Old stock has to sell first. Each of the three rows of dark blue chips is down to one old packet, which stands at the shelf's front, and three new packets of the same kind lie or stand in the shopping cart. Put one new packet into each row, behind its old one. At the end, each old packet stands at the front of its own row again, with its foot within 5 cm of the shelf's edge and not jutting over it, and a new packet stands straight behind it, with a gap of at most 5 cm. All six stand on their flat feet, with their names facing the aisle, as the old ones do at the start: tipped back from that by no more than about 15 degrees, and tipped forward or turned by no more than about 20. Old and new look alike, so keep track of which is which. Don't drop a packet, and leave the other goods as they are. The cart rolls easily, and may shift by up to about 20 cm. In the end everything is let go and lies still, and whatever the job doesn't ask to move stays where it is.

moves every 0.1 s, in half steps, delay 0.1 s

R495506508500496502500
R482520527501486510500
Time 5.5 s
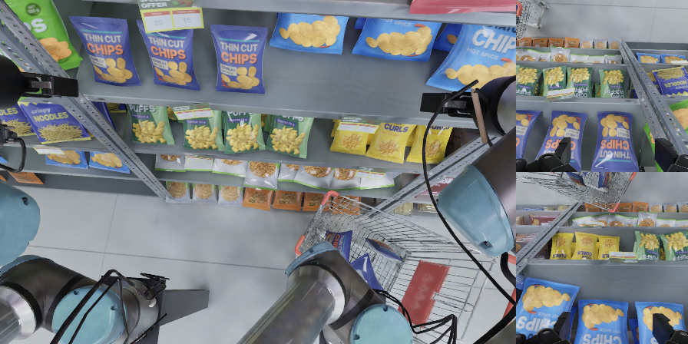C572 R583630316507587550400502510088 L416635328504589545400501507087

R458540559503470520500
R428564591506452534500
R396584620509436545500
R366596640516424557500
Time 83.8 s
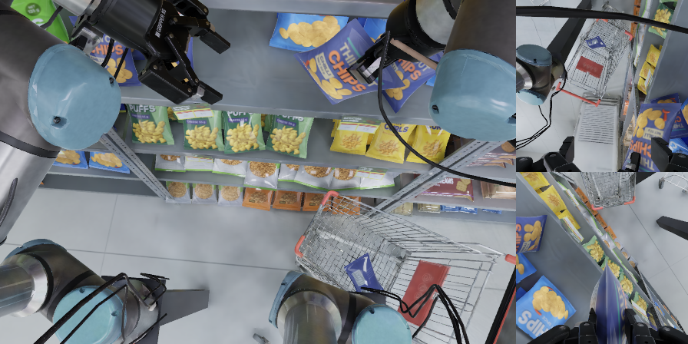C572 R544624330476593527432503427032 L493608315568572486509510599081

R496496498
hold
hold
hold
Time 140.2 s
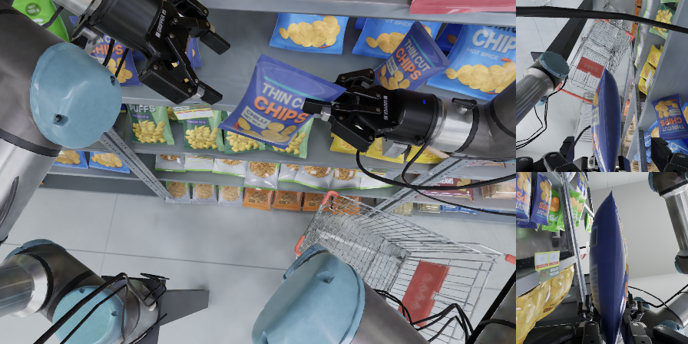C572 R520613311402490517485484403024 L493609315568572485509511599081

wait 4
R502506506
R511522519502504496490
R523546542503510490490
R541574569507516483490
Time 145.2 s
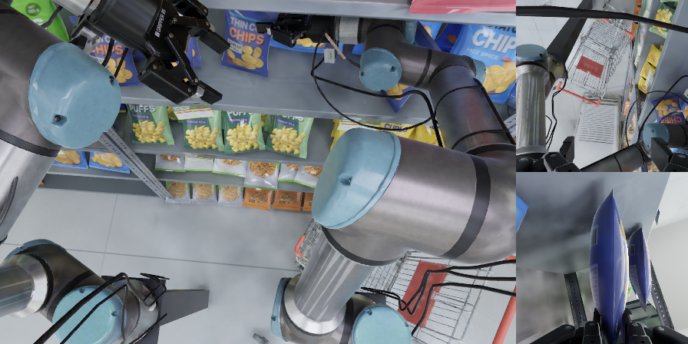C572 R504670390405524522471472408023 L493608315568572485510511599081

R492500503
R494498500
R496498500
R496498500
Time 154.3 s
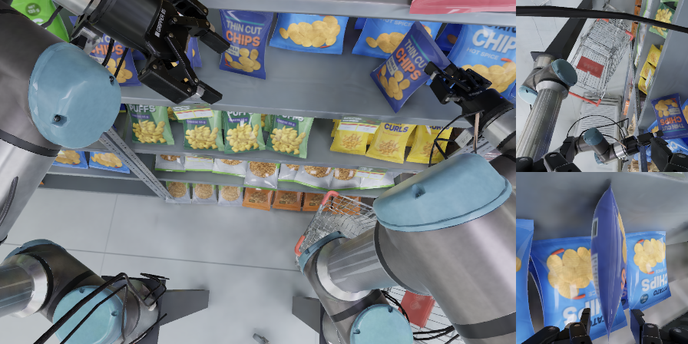C572 R601670364456522587412469463047 L493608315568572486510511599081

R489516519
R491514517
R493512515500498500500
R495512512
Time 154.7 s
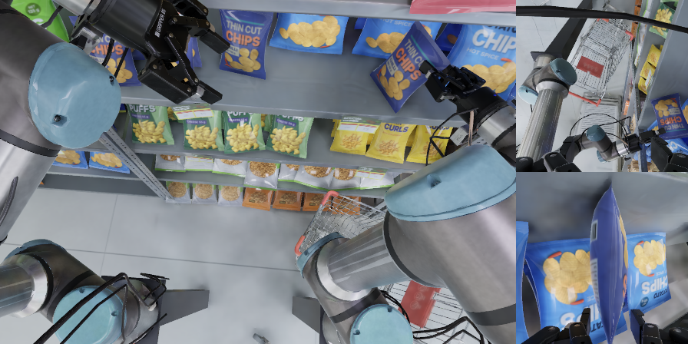C572 R600672366455521587413469462047 L493608315568572486510511599081

R495508510500498500460
R497506508500498500460
R496504506500500500460
R498504504
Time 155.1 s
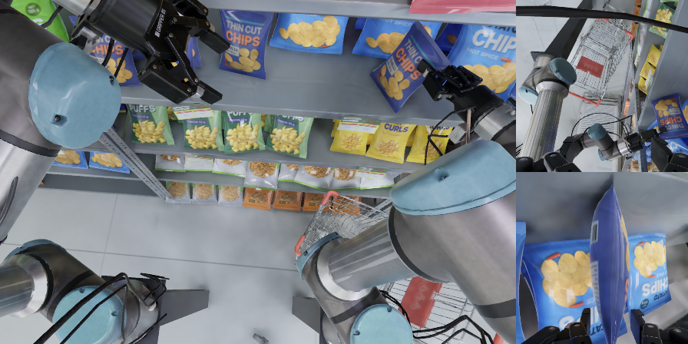C572 R599673367454521586413469462040 L493608315568572486510511599081

R500502502500500500467
R500502500500500500475
R500502500500500500477
R500502500500500500477
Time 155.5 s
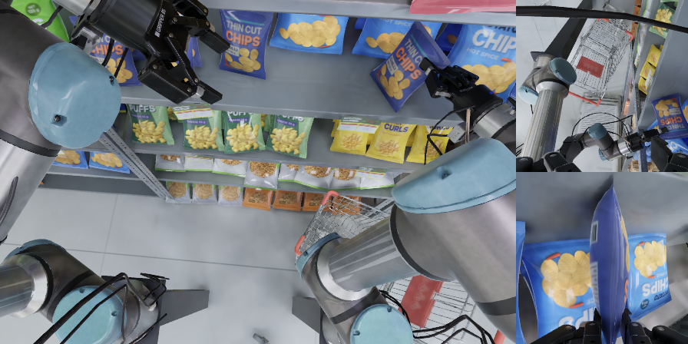C572 R599673367454521586413469461023 L493608315568572486510511599081

R502490498500502500478
R504478496
R504472494
R504474494
R504482496
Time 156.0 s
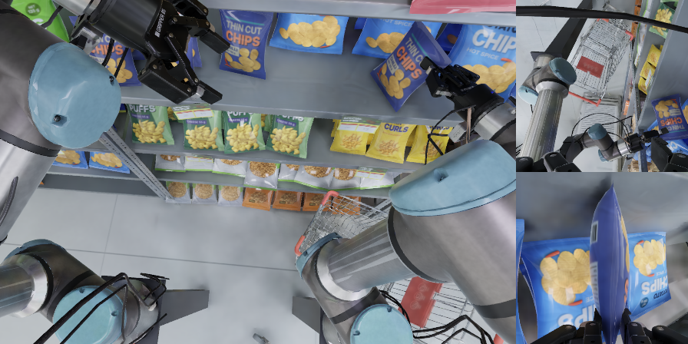C572 R599672367455521587413469462022 L493608315568572486510511599081

R504488496
R504492498
R502494498
R502496500
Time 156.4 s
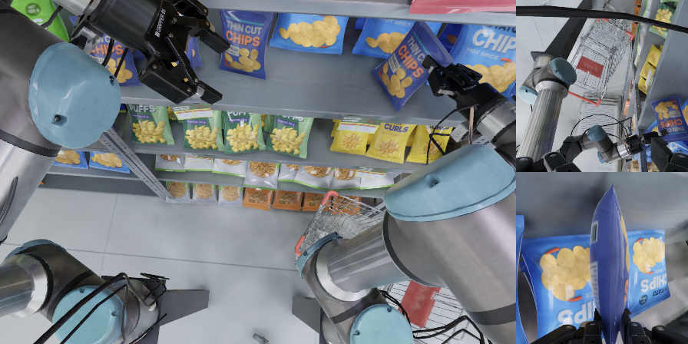C572 R599670367455521587413469462022 L493608315568572486510511599081

hold
hold
hold
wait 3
R494502502498498500490
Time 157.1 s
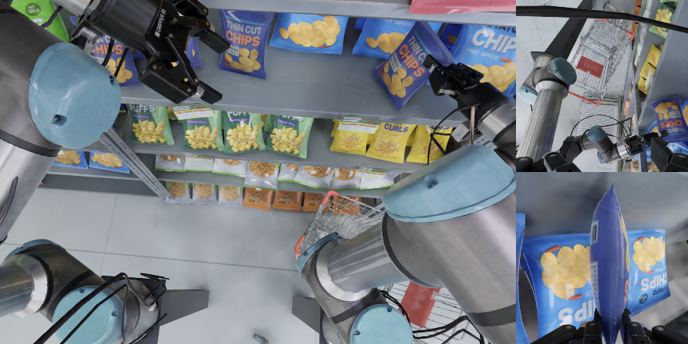C572 R599670367455521587413469462022 L493608315568572486510511599081

R475502510498494500490
R445504518496486500490
R406504529496474500490
R368504535494464498490
R332502538494454498490
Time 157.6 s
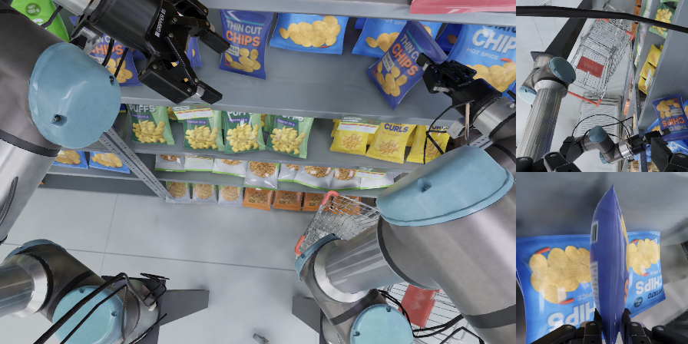C572 R594670369451522584415469458022 L493608315568572486510511599081

R300500534494448498490
R275498526494442498490
R258494511494438498490
R251492496494438498490
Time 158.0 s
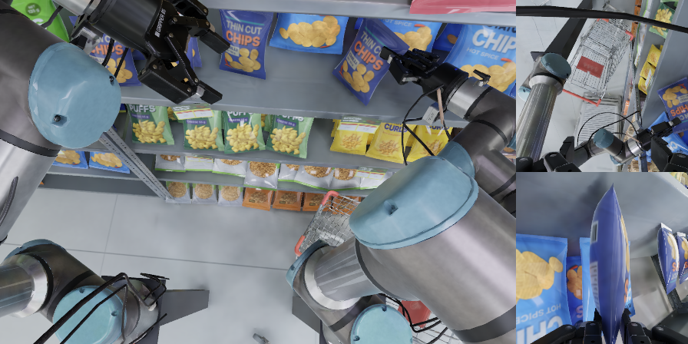C572 R572670373435524572425468442022 L493608315568572486510511599081

R254488479494438498490
R267486466496442500490
R292484457496448500490
R326484456498456500490
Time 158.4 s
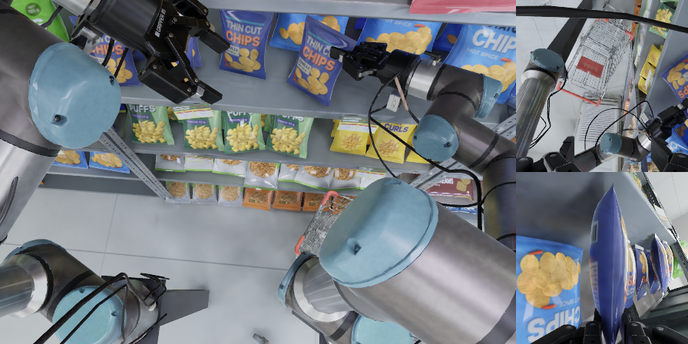C572 R543669372419526552441467426022 L493608315568572486510511599081

R371488463498468500490
R416492474498478500490
R451494483500488500490
R473498490500492500490
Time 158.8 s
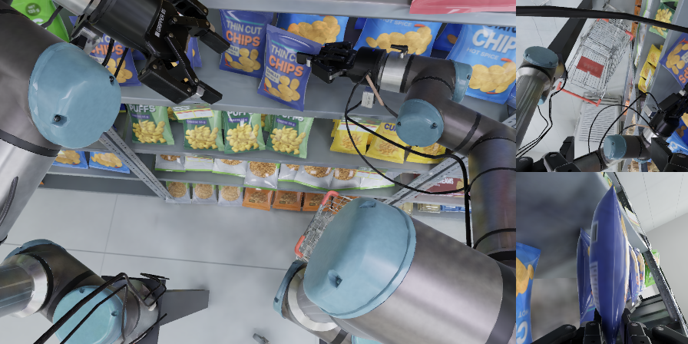C572 R526668368412527540453466418022 L493608315568572486510511599081

R486498495
R492500497
R496500498
hold
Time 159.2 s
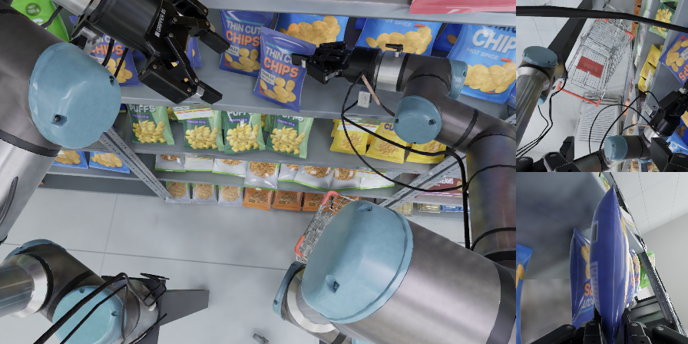C572 R524667367411527537455466417022 L493608315568572486510511599081

hold
hold
hold
R475500514502492502490
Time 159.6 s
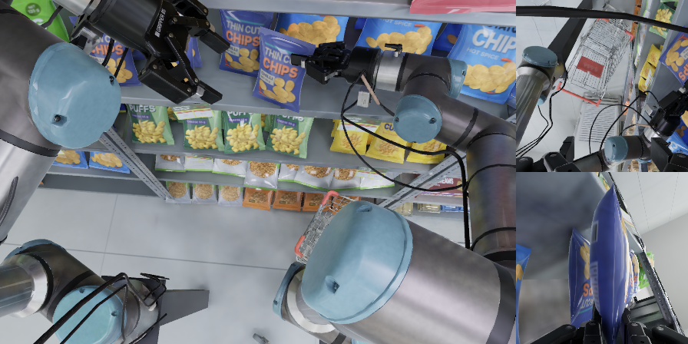C572 R523667367411527537455466417022 L493608315568572486510511599081

R419502542506472506490
R356508564511454511490
R336512568513450513490
R365512554511460511490
R408510535507474508490
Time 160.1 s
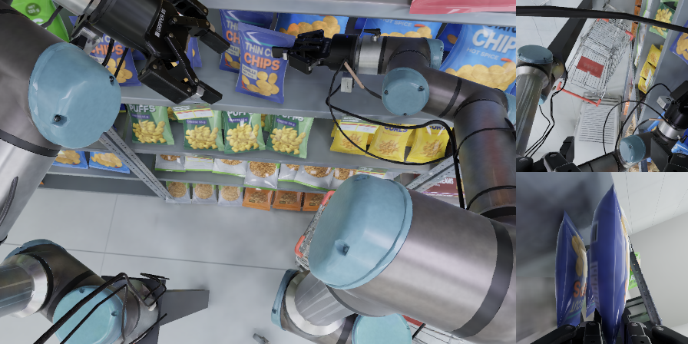C572 R510668373406523524470468410022 L493608315568572486510511599081

R449506518504486504490
R474502508502494502490
R488500505
R494500502
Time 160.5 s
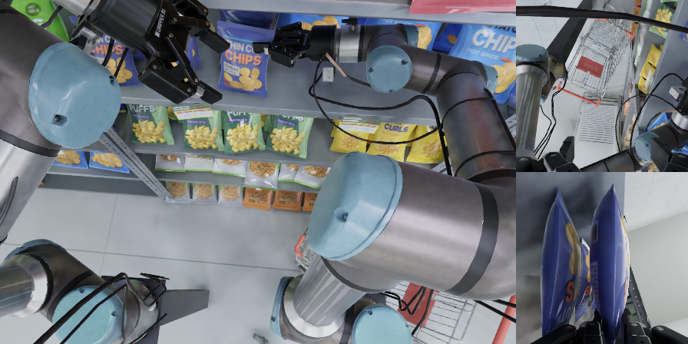C572 R502669376403520516478470407022 L493608315568572486510511599081

hold
hold
hold
hold
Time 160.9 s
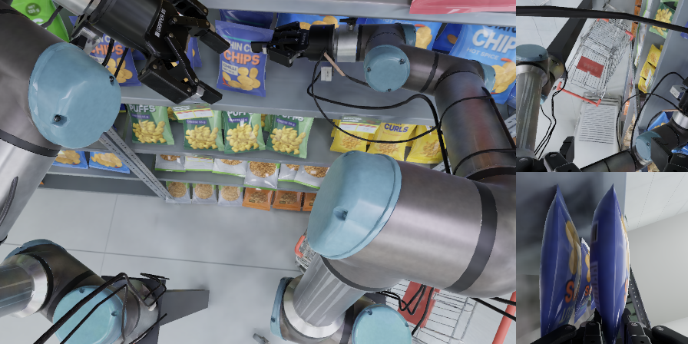C572 R501669376403520516478470407022 L493608315568572486510511599081

hold
hold
R502506498506498502490
R502510498512496503490
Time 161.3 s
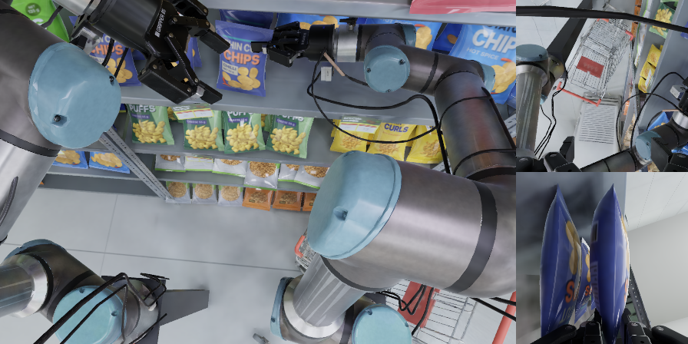C572 R501669376403520516478470407022 L493608315568572486510511599081

R502512500512496503515
R502512502510498501515
R502510502506498502515
R502506502504500500515
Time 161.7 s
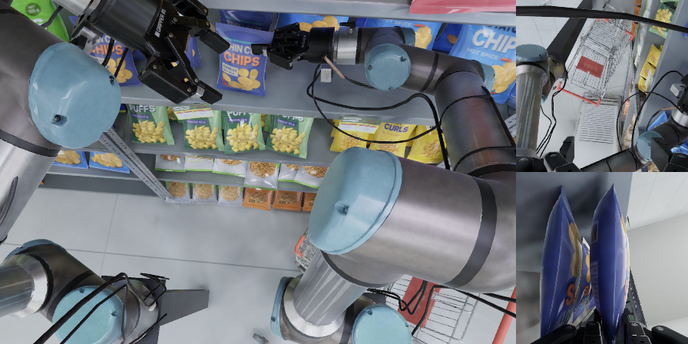C572 R501670376403518516480474406024 L493608315568572486510511599081

R500504502502500500511
hold
R510496499502502500500
R520488497504504498500
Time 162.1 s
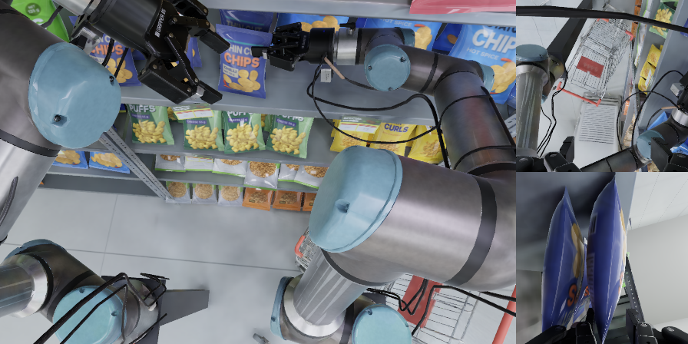C572 R501671376403518516480475405037 L493608315568572486510511599081

R530482496506508498500
R536476493508508497500
R538474493508510497500
R540474493508510495500
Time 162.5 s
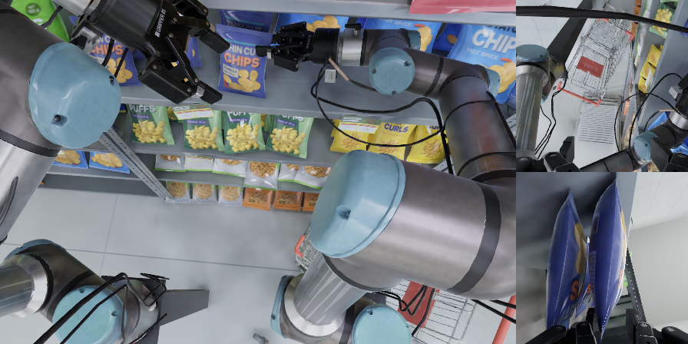C572 R504669376403518519477477405037 L493608315568572486510511599081

R540472495510510495500
R542472495510510495500
R542472495510510495500
R540472493508510495500
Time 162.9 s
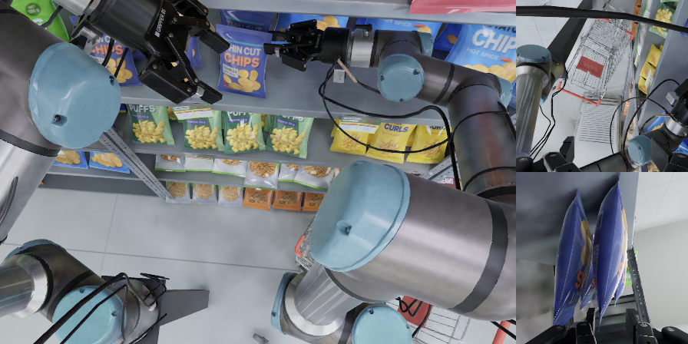C572 R509666375405519523473481406037 L493608315568572485510511599081

R530478494506506498500
R520486497504504498500
R512492497
R506496498
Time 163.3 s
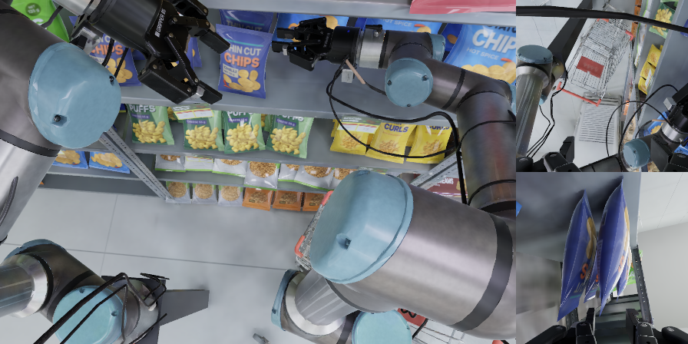C572 R513664375406519527470484406037 L493608315568572485510511599081

R502496498
hold
hold
hold
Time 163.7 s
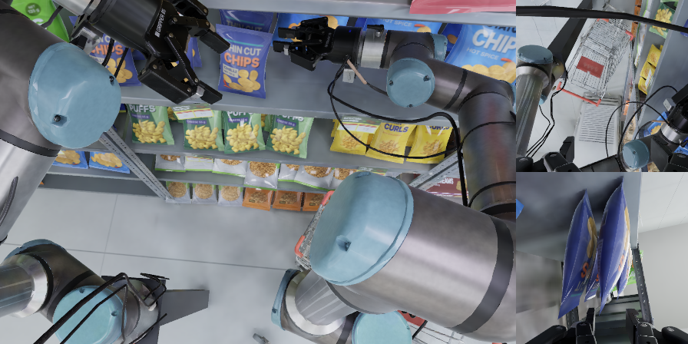C572 R513663374406520527470484406037 L493608315568572485510511599081

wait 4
R519492487494506502500
R563474451480518505500
R609452402463534511500
R638442356447548516500
R635444334441554520500
